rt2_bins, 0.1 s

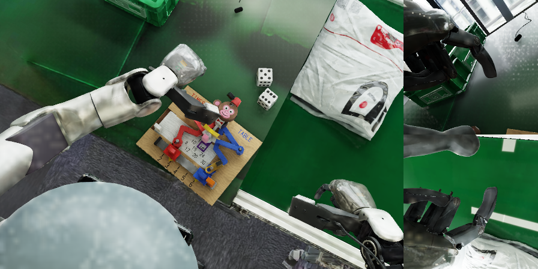R 366 -287 143, -26 17 -95, 90 40 -18, 37, tips 93 96 104, 39 148 135, 15 103 70, -4 109 76, -20 104 68. L 511 135 116, 14 15 -98, -96 25 -10, 53, tips 98 -97 97, 41 -159 135, 15 -102 70, -3 -112 70, -17 -107 70. Camera 141 -94 1157, 24 13 -96, 47 -88 0

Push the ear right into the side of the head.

0 128 128 128 128 128 128 138 128 128 128 128 128 128 128 128 128 128 128 128 128 128 128 130 137 123 121 132 140 108 128 128 128 128 128 128 128 128 128 128 128 128 128 128 128
